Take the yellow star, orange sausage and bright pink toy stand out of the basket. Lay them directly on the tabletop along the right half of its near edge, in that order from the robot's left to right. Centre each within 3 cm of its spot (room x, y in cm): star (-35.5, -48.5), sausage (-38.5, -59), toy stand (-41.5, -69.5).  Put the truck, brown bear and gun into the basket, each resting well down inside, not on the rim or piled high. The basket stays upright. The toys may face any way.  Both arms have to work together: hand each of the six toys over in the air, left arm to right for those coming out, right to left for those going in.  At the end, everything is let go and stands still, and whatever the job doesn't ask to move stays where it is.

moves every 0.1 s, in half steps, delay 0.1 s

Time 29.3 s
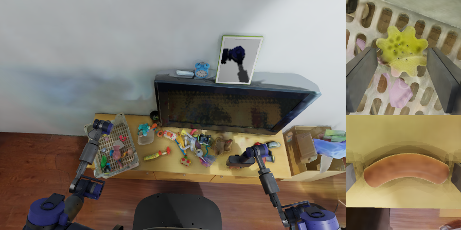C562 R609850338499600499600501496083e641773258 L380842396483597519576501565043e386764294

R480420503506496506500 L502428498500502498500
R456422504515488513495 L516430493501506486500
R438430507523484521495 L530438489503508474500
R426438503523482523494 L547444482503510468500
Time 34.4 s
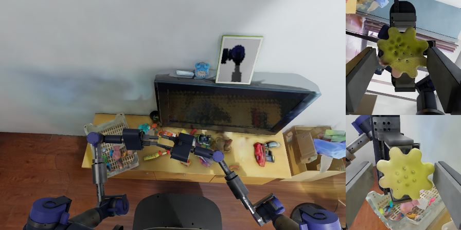C562 R484755351405505530530525592049e609775260 L485756351600499496500403525043e420774270

R500500500500500500490
R500500500500500500490
R500500500500500500490
R500500500500500500495
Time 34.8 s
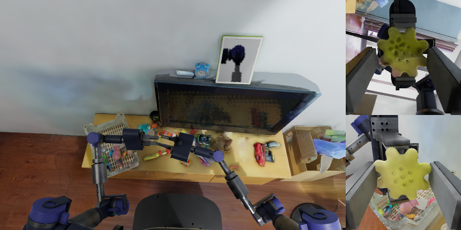C562 R485755352405505530530525592043e609775260 L485756351600499496500403525043e420774270

R500500500500500500495
R500500500500500500495
R500500500500500500505
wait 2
L500500500500500500530
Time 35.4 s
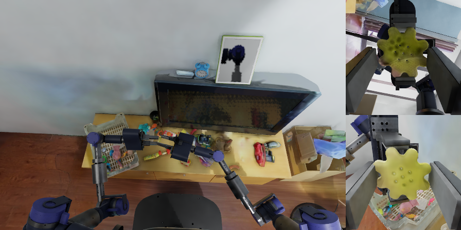C562 R485755352405505530530525592043e609775260 L485756351600499496500403525043e420774270

L500500500500500500530
L500500500500502500515
hold
hold
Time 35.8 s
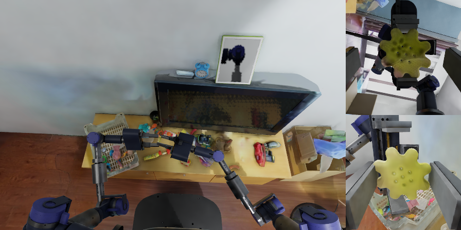C562 R485755352405505530530525592043e609775260 L485757351600499496500403526073e420774270

hold
L486490501
L474482501
L464476504
L456470504e450504508
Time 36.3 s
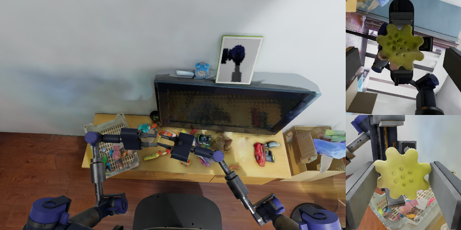C562 R485755352405505530530525592043e609775260 L482754351600499495501403526073e418774271

L472482501e458504504
L492498498
hold
hold
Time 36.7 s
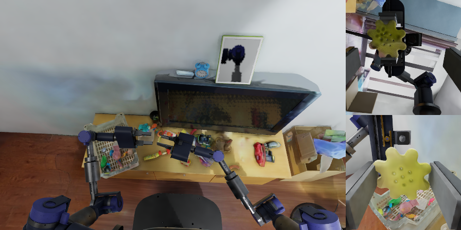C562 R485755352405505530530525592043e609775260 L476751352600499495501403525073e412774273

hold
L500508504502500504500e496500502
L501530512509500514500e486498509
L501558524519500525500e475496519
L494586534530502537500e463494528
L480608543538506546500e454490536
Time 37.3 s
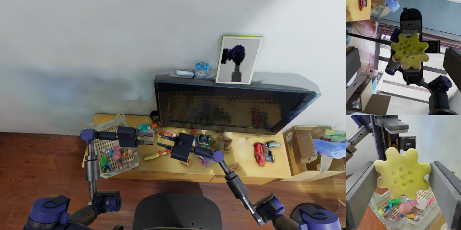C562 R485755352405505530530525592043e609775260 L477760354599513496514402515073e408774276

L462626552543510556500e446484542
L439636559547516562500e440480545
L411640564549522568500e436476545
L383634567549526570500e436474543
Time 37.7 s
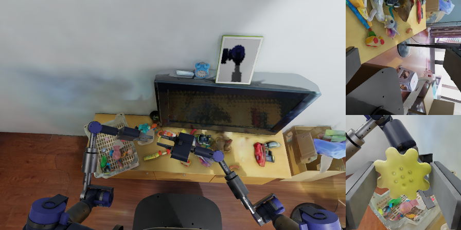C562 R485755352405505530530525592043e609775260 L467787365584554498552417480073e397771284

L361620568547530572500e436472539
L347600569541532570500e440470537
L343576565533534567500e445470534
L350554559527532561500e453470530
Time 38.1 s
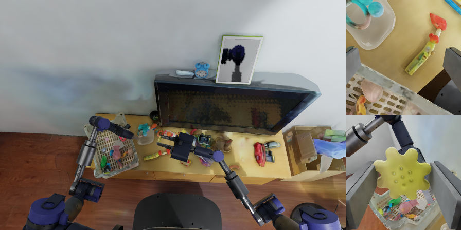C562 R485755352405505530530525592043e609775260 L438811379547588506574464443073e385765292

L370534550520528551500e461476522
L401518534514522537500e471482515
L441508521507512522500e482490509
L476502509502504508500e492496502
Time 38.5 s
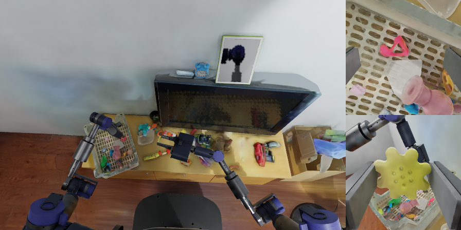C562 R485755352405505530530525592043e609775260 L415818388518597513568497427073e377761296

L496500502
hold
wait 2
R500508498498498498500e502500502
R504526492494496492500e504500504
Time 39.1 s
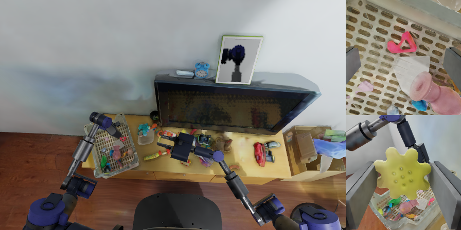C562 R484756352405505530530525592043e610775260 L413818389517598513568499426073e377760297

R509550486489494486500e510500504
R517576481485492479500e514500507
R529600479479492469500e518498509
R545622478472496461500e521498511
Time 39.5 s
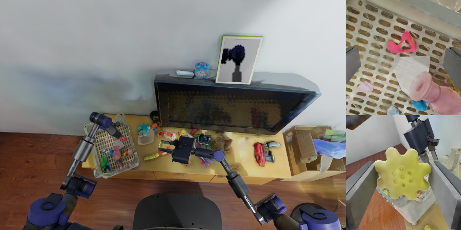C562 R487769347405520523528531591043e612775261 L413818389517598513568499426073e377760297

R567638481468500455500e525498511
R593648486464504450500e527498513
R618650491462512446500e527496515
R642646496461522442500e529496513
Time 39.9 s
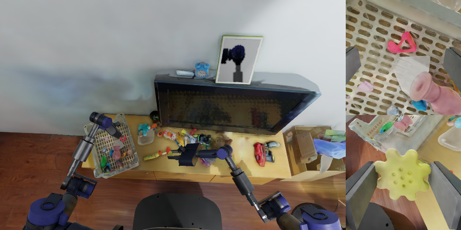C562 R502799343418556514542542580043e617775264 L413818389517598513568499426073e377760297

R664636497461530440500e531496513
R678618498465536439500e529496513
R684596500469540441500e527496513
R682572498474542445500e525494511
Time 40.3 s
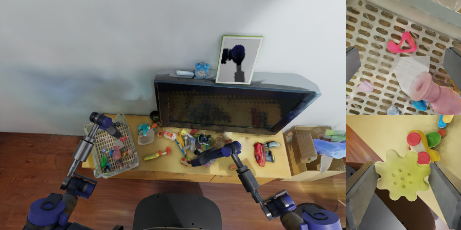C562 R537827342454588508577535554043e623774266 L413818389517598513568499426073e377760297

R672550496480544449500e523496511
R652532495484540455500e520496509
R624518495488534464500e516496507
R592508494493526474500e512498503
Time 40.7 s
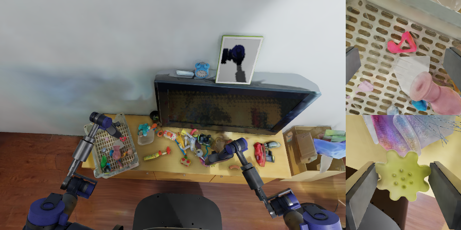C562 R568836341486599502596512526043e627773268 L413818389517598513568499426073e377760297

R554504496495516484500e508498502
R520500499498506494500e504500502
hold
hold
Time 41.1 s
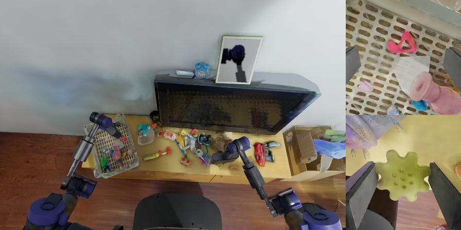C562 R581837340499600500599501513043e628773269 L413818389517598513568499426073e377760297

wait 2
R498530500e500502492
R498586498e495506484
R500596494e495506482
R502550492e497504488
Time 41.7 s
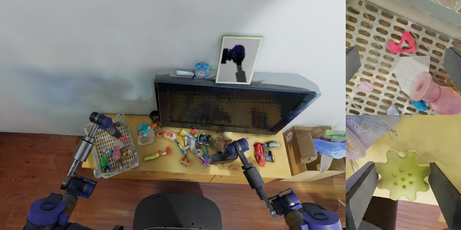C562 R582848341500600500599501512043e628773268 L413818389517598513568499426073e377760297

R500510498
hold
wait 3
L502530504e504504496
L502600506e513512487
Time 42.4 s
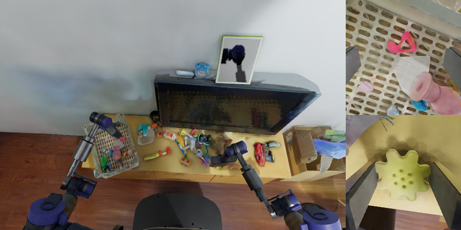C562 R582852339500600499599500512043e628773266 L413819390516598514568499426073e377760296

L502652498500502500500e521518481
L499630488e517516481
L500556492e508506494
L500512498
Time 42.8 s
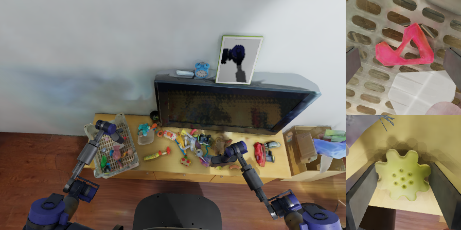C562 R582852339500600499599500512043e628773266 L412843389516598513567499426073e379763293

hold
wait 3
L500502500
L500508500
L500508500
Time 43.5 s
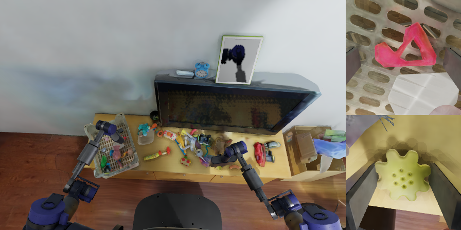C562 R582852340500600499599500512043e628773266 L412844389516598514567499426073e380763293

L500504500
R500498500500498500514 L500502500500502502495
R500500500500498500514 L500502500500502502495
R502500500500500500505 L500500500500500500490
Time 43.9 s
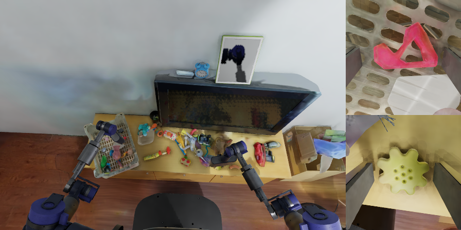C562 R582852340500600499599500513054e628773266 L412845389516598513567499426070e380763293

L500500498500500500490
L500500500500500500490
L500502500500500500490
L500500500500500500490
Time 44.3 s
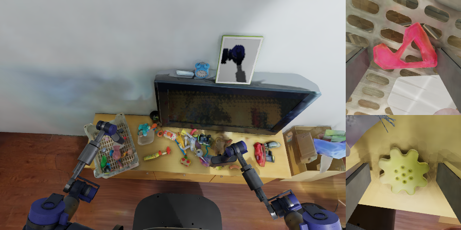C562 R582852340500600499599500513057e628773267 L412845389516598513567500426056e380763293

L500500500500500500490
L500500500500500500490
L500500500500500500490
L500500500500500500495
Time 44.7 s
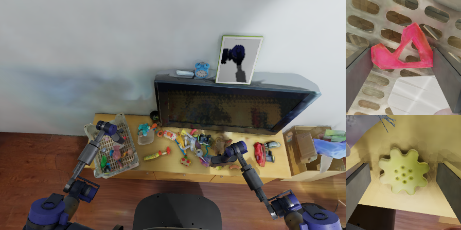C562 R582852340500600499599500513057e628773266 L412845389516598514567500426051e380763293

L500500500500500500495
R500482500 L500478500500500500495
R498462500 L500456500500500500505
R500434502 L500432500
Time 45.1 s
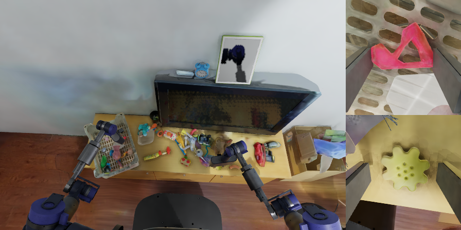C562 R581850339500600499599500514057e628773267 L413842389516598513566499425051e380763294

R500414502 L500418500
R494406502506496506500 L508412496492496490500
R488406503511494512500 L518412491485490481500
R476418505517490519511 L528422489481486475500
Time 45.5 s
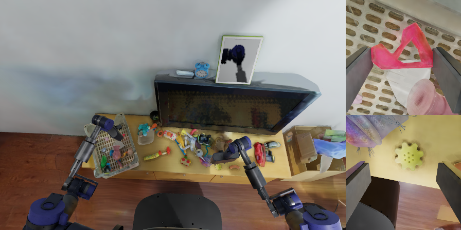C562 R580831341496600502599503515057e630773268 L415826387520597509568493427051e378761296

R466432505521486523511 L535434484479486473500
R452436504521484525500 L547436478479486473500
R440434507521484527500 L555436474479486471500
R432434507521484527500 L557438471479486471500
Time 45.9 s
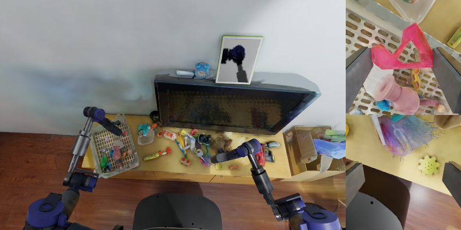C562 R571816342478596516595517527068e634773264 L422811384538592498572469438051e380758301

R430436507521486527500 L559438471479486471500
R426434507521486527500 L561438469479488471500
R428434507521484525500 L561436469479488473500
R426434507523484525500 L561436469479486473500
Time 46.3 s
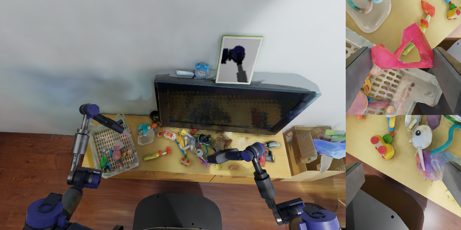C562 R557802344458587527586529541068e634774259 L434798377558581488568445452051e384759303

R426434507523486527500 L561438469479486471500
R428434505521484527500 L561438467479488471500
R428434507521484527500 L561438467479488471500
R428434507521486527500 L559438469479486471500
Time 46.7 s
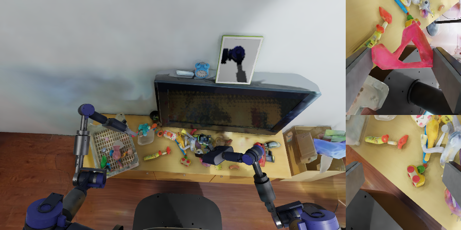C562 R542788346439571534574537556068e632775256 L447784371574565483558425469051e391761301

R426434505521486527500 L559438469477486471500
R426432507521484527500 L561438467477486471500
R428432507521484527500 L561438467479488473500
R428432507521484527500 L559438467479488473500
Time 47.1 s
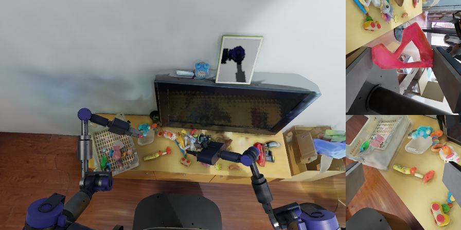C562 R526773347422551537559539571068e629776255 L460771364588545483543411489051e399765297

R426432505521484527500 L559438469479486471500
R426432505521486527500 L559438469479486471500
R426432505521486527500 L561438467479486471500
R428432507521484525500 L559438467479486471500
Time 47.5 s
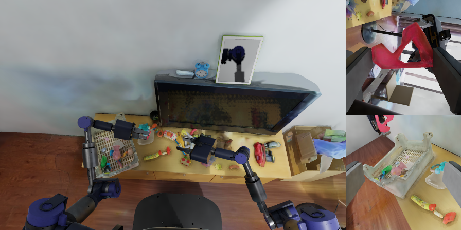C562 R511758349410528534543536583068e623776256 L472758358596523487524403508051e410769288

R428432507519484525500 L557440469479486471500
R438440507517488523500 L549450474481488477500
R448450504515490519500 L541458478485492481500e512514449
R472474501506494510500 L523478487491496488500e491510470
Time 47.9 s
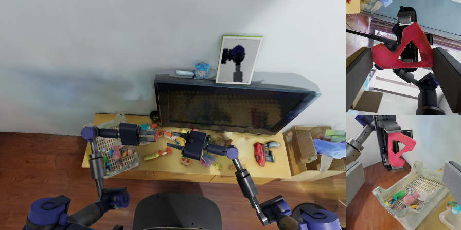C562 R498745350404508527528529591068e615775260 L483746352600503494504403523051e421772278

R492492500 L506496494
hold
hold
hold
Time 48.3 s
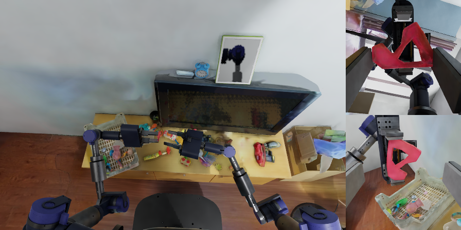C562 R495743350403504526526528592068e611775262 L485744351600499495500403526051e420773274

R480500507e484498507
R441502519e455492518
R431502517e449488520
R462498508e474494511
R492498502
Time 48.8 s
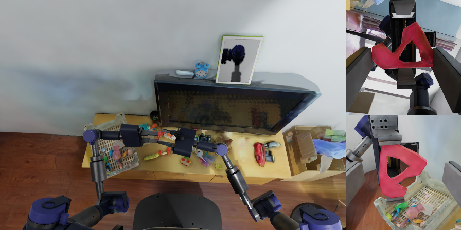C562 R485743352403504525525529592068e605773264 L485744351600499495500403526051e420773274

hold
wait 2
R500500500500500502495
R500500500500500502495
R500500500498500500490
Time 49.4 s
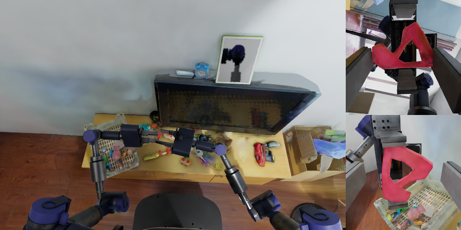C562 R484743352403504525525528593064e605773265 L485744351600499495500403526051e420773274

R500500500500500500490
R500500500500500500490
R500500500500500500490
R500500500500500500490
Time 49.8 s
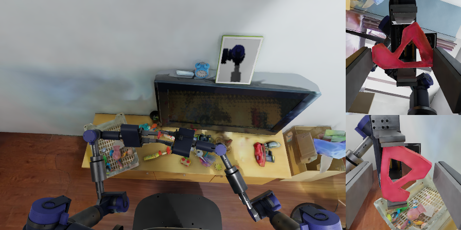C562 R484743353403504525525529592049e605773265 L485744351600499495500403526051e420773274

R498500500500500500490
R500500500500500500490
R500500500500500500490
R500500500500500500490
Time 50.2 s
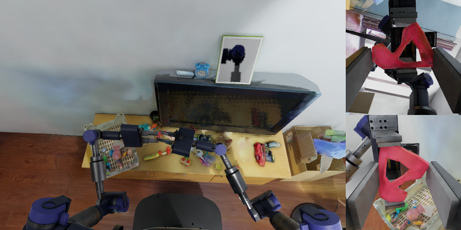C562 R485743353403504526526529592038e605773265 L485744351600499495500403526051e420773274

R500500500500500500495
R500500500500500500495
R500500500500500500495
R500500500500500500505
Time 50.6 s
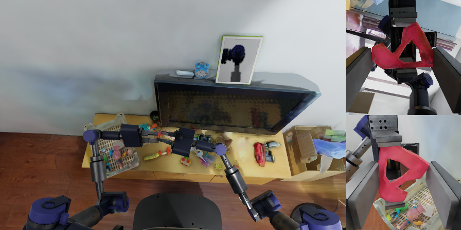C562 R485743353403504526526529592038e605773265 L485744351600499495500403526051e420773274

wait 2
L500502500500500500530
L500500500500500500530
L500500500500500500515
hold
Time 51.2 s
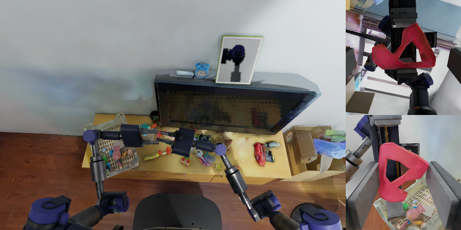C562 R485743353403504525525529592038e605773265 L485744351600499495500403526081e420773274

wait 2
L488490501
L474482501
L462476502502500500495e454502512
L458470502502500500495e447502514
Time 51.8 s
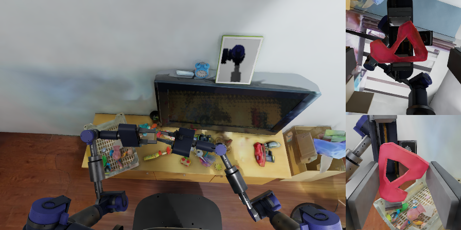C562 R485743353403504525525529592038e605773265 L482742351600499495500403526080e418773275

L472484501500500502494
L492496500500500502495
hold
hold
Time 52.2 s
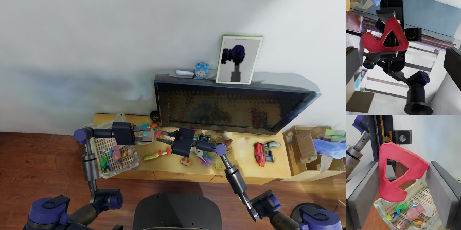C562 R485743353403504525525529592038e605773265 L477738352600499496501403526074e412773277

hold
R508514502498500496500e504502498
R530556509491502486500e520504495
R567610517481504475500e540506492
R607660521470508461500e558508489
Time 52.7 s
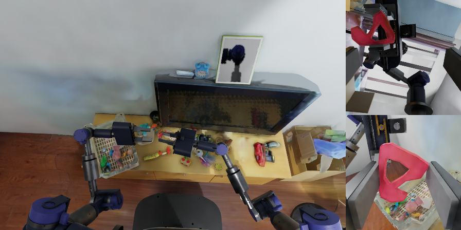C562 R489751354404512525528531591038e608773264 L477738352600500496501403526074e412773277

R653698523462514452500e571508487
R701720519455520442500e583504482
R747726507449528436500e591500482
R788714491445538432500e597496478
